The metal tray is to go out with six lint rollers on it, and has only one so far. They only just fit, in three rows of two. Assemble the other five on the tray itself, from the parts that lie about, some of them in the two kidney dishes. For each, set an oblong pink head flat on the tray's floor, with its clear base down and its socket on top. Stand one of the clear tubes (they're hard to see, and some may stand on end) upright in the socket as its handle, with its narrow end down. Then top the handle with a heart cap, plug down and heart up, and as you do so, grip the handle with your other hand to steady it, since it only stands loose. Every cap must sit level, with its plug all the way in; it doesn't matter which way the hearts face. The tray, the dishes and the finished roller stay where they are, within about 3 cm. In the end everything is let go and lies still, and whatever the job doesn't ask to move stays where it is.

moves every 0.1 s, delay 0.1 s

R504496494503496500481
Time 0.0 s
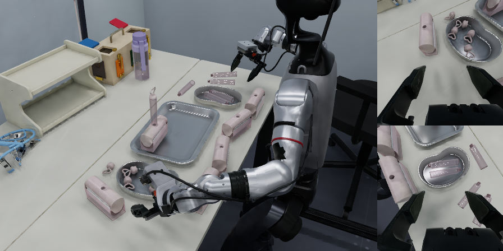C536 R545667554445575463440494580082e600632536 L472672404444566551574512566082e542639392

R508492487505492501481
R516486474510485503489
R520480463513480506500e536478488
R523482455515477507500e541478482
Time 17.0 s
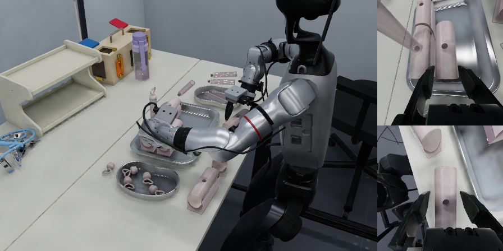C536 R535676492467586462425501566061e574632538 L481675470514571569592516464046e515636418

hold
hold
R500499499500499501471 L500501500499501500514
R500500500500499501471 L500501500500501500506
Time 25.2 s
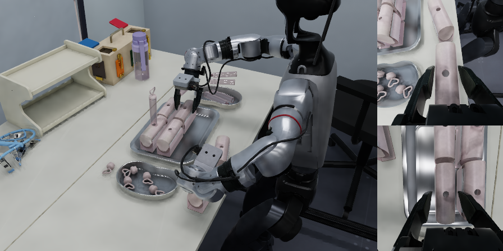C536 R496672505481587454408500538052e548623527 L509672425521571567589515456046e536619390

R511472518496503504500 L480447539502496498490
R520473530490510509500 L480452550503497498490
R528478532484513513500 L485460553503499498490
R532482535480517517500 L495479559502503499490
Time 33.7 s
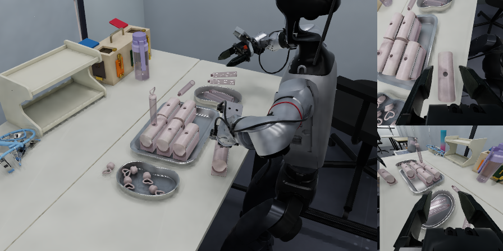C536 R528652551414526456455500589052e595621540 L523666460500570571597517483052e535609391

hold
hold
hold
L500505503500500500510
L500511506500500500510
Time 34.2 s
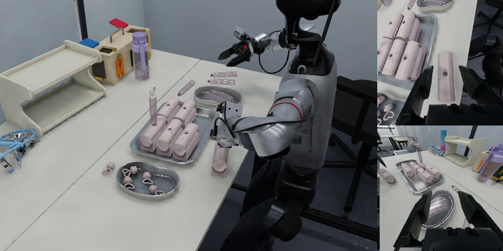C536 R528652551414526456455500589052e595621540 L523666460500570572597517483054e535611391

L502517505499500499505
L504520501496501499500
L503517501497500499500
L501512501
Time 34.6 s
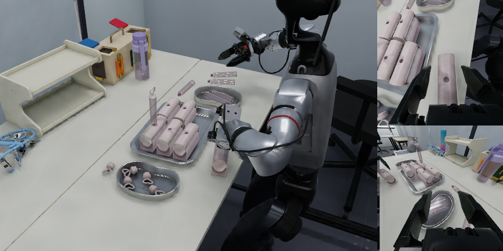C536 R528652551414526456455500589052e595621540 L522670463500569572597517483061e535621390

L502510501
L501508502
L500508503
L500506502
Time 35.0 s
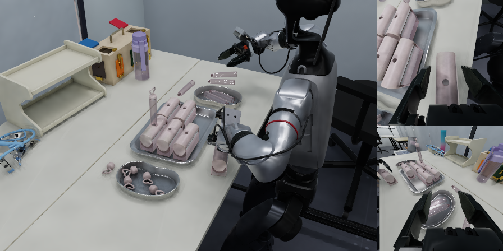C536 R528652551414526456455500589052e595621540 L523674464500570572597517484061e535626391

L501505501
L501504501
L501502501
hold
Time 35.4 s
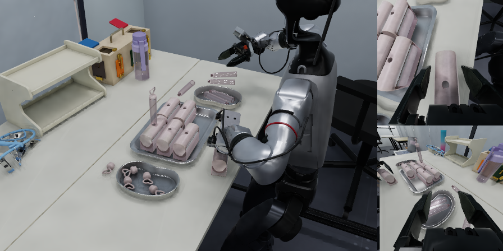C536 R528652551414526456455500589052e595621540 L523676464500570571597516484061e535628391

hold
hold
R500505503500503495486 L501499501500501500470
R500510506500505491486 L501499501500501500470
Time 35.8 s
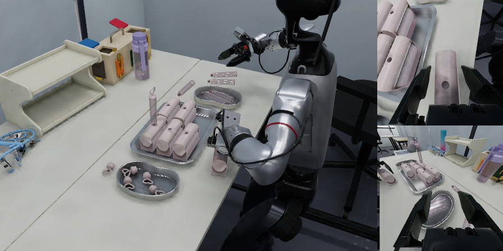C536 R528652551414527456455500589049e595621540 L523676464500570571597516484055e535628391

R501521512501510481492 L501499501500501500483
R502529516501513474500 L501500501500500500486
R506532520503516469500 L500500501500500500486
R511534522503517467500 L500500501501500500486
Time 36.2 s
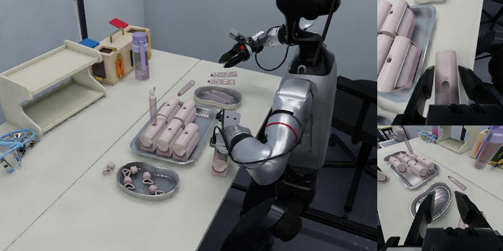C536 R528657556417545467467507594039e594618541 L523676464500570571597516483046e534628391

R516533524505518466500 L499497500
R519530525506518467500 L500494499
R522526526508518469500 L497478501501499500490
R523523525508517470500 L495462506502498500490
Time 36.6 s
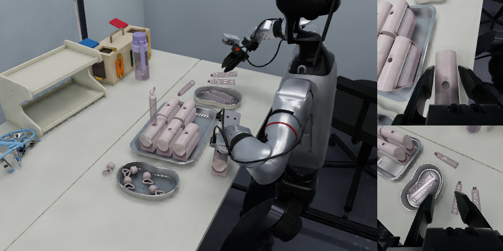C536 R531666564434574486490509599039e590616541 L523675464500571571597517483046e534627392

R521524523507515474500 L487456523505496501490
R517524520507513478500 L482458538508494501490
R511521515505508486500 L484464546506498498490
R504516509503504493500 L489473544500502495490
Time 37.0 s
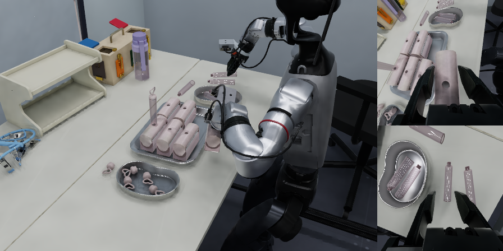C536 R536673570456590501508503600039e585617542 L518658475496562578597523487046e526626398

R501510505502501497500 L492482551495507494490
R500504503 L494489556493511494490
R500501502 L495511555490511496490
L493526554490509499490
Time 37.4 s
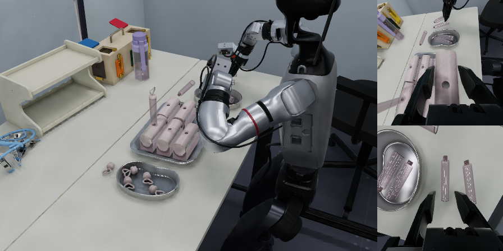C536 R537676572459591503511501599039e583619542 L518649496510563577595518473046e512629419

L490536539492505502490
L490533529496504503490
L488526513498501503490
L490517507
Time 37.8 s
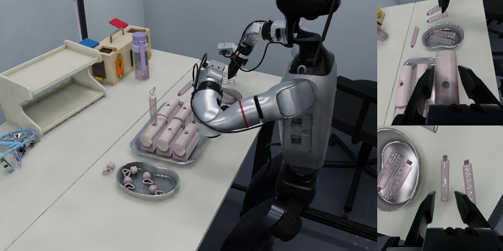C536 R537676572460591504510500599039e583619542 L516661508516570569592515464046e510630434

L492507502
L496499503
L497495503
L497495503
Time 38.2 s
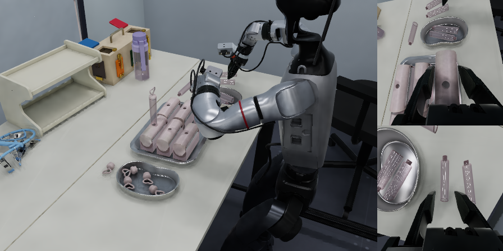C536 R537676572460591504510500600039e583619542 L515665509515571569592515464046e510631435

L498495503
L497495503
L498495503
L498495502
L499496502
L499497501
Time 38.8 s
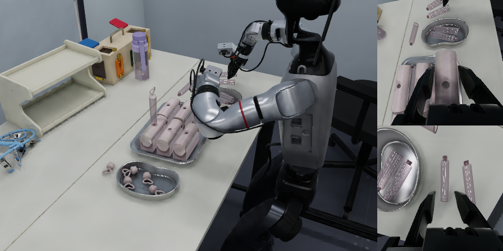C536 R537676572460591504510500600039e583619542 L514665509515571569592516464046e510631435

hold
hold
hold
hold
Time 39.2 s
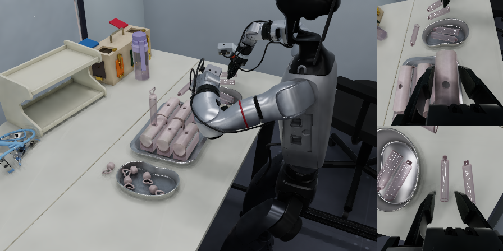C536 R537676572460591504510500600039e582620542 L514664509515570570592516464046e510631435

R497507501 L498505499
R493514501 L495510499
R492518503 L492517498
R494516504 L492521495
R497511504 L495518496498500500490
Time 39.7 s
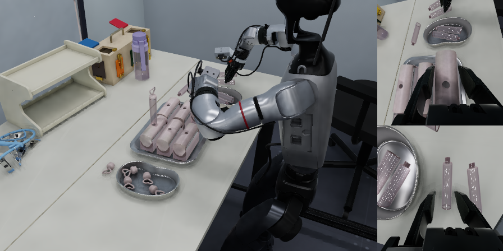C536 R534681571460591504509500600039e579623541 L512667509514569571592517465046e511632434

R499506504 L496515497
R500504502 L497514497
R500504501 L498514497
R500503501 L499513497
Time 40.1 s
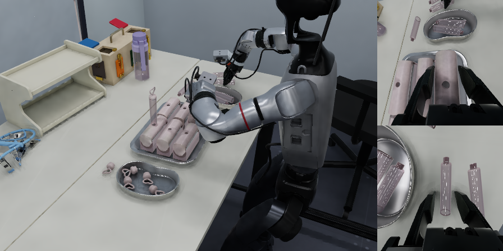C536 R533684572460591505510499600039e577625541 L510670509514570570592517465046e511634434

R500502500 L500513498
L502513498
L503510498
L502509498
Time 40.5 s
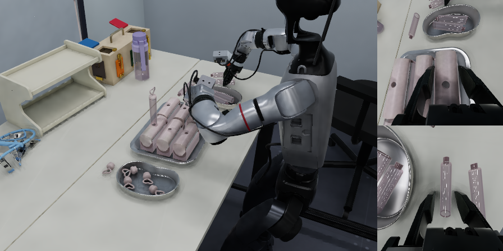C536 R533684572460591505510499600039e577625541 L509673509514570570592517465046e512635434

L502508499
L502508498
L503506498
L503506498
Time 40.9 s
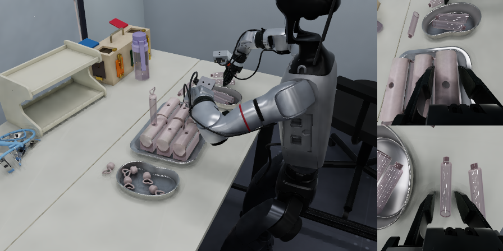C536 R533684572460591505510499600039e577625541 L509674509514570570592518465046e512635434

L502505498
L502505498
L502504498
L502503499
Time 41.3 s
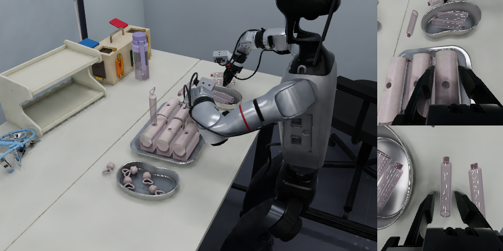C536 R533684572460591505510499600039e577625541 L509675508514570570592517464046e512635434

hold
hold
hold
R500500500500500500470 L500500500500500501514
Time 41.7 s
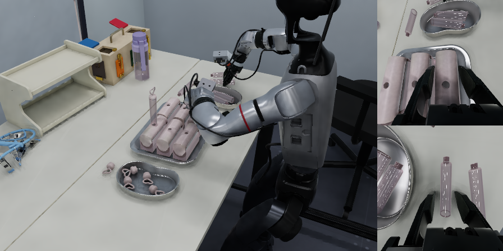C536 R533684572460591505510499600039e577625541 L510676508514571569592517464046e512636434

R501500500500500500470 L500500500500500501506
R501500501500500500483
R500500500500500500490
R500500500500500500490
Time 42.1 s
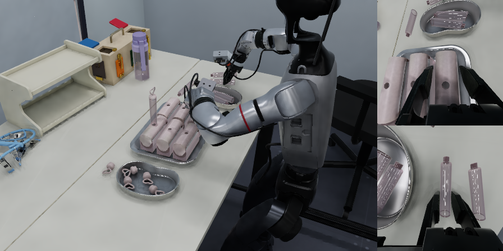C536 R533684572460591505510499600020e577625541 L510675508514570570592517464052e512636434

R500500500500499500490
hold
hold
hold
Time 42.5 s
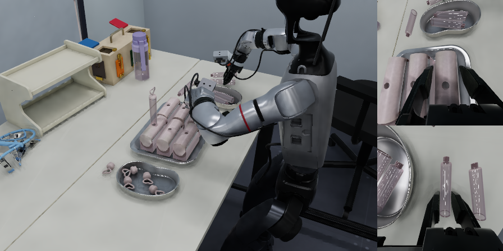C536 R533684572460591504509500600020e577625541 L510675508514571570592517464052e512636434

L500498498
L499496496
L499492492
L497489490
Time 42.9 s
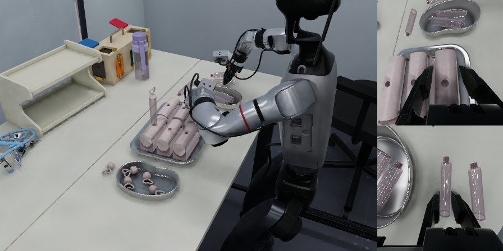C536 R533684572460591504509499600020e577625541 L509675507513571569592518464052e512635433

L497484487
L497482486
L491477480500502506500
L487472476500504511500
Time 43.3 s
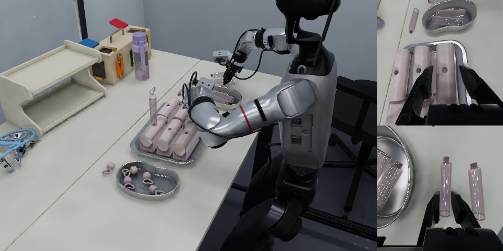C536 R533684572460591504509499600020e577625541 L508671502512572568592518464052e511632427

L477467472499508524500
L470466471498511533500
L467462471498518544500
L465461469496523550500
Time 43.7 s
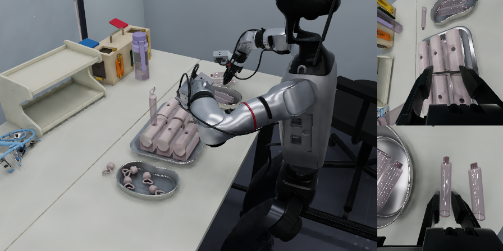C536 R533684572460591504509499600020e577625541 L498660491495575566579544456052e511623418

L471460473495528552500
L475463476493531552500
L480472479491533549500
L482478481490535548500
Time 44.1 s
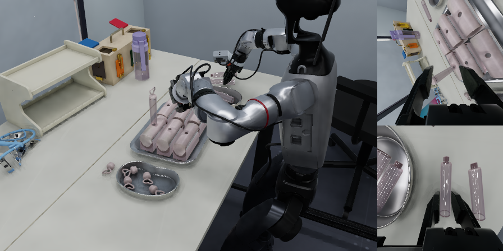C536 R533684572460591504509499600020e577625541 L487647481472568568523573436052e515614407

L484491480487535544500
L485500478484535542500
L486511475482534535500
L485518471480531531500
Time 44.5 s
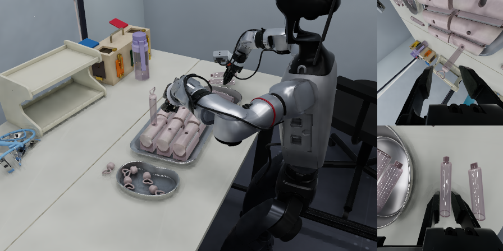C536 R533684572460591504509499600020e577625541 L482644475469561573455558432052e518611404

L484524466479528524500
L483528463478527521500
L482534455476525515500
L483539451475524512500
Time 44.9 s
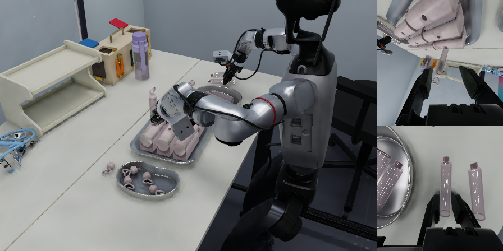C536 R533684572460591504509499600020e577625541 L478652465477569568419525447052e518611404

L483537449476520508500
L484534451478517506500
L486529454481514503500
L488525457484512502500
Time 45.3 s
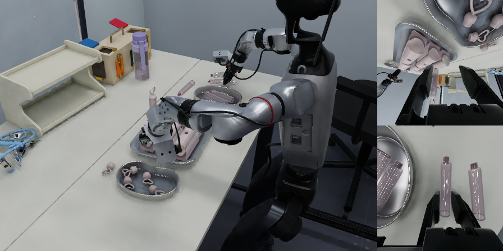C536 R533684572460591504509499600020e577625541 L473663451486583554406505467052e517611406

L492533453483509498500
L491530457484508499500
L491523471489504501500
L492517482494501502500
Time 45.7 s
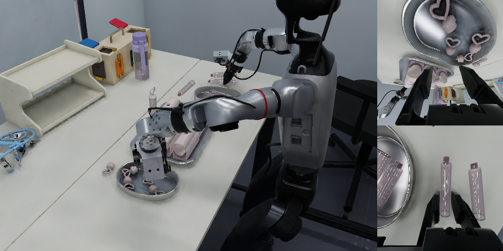C536 R533684572460591504509499600020e577625541 L471673440494591540402502481052e514609411

L494509490498498501500
L494503493
L495499494499498502500
L496500495
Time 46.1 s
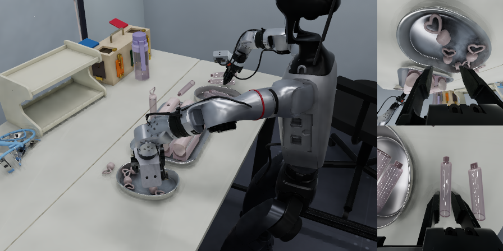C536 R533684572460591504509499600020e577625541 L471676438494592538402501483052e513611412

L497500495
L496500494
L497500495
L497499496
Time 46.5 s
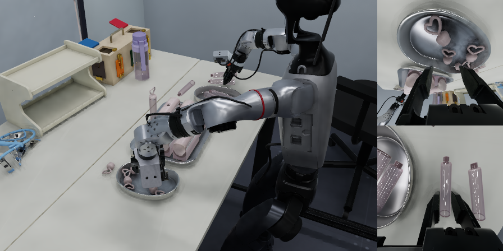C536 R533684572460591504509499600020e577625541 L470676437494593537402501482052e513611412

L499500498
hold
hold
hold
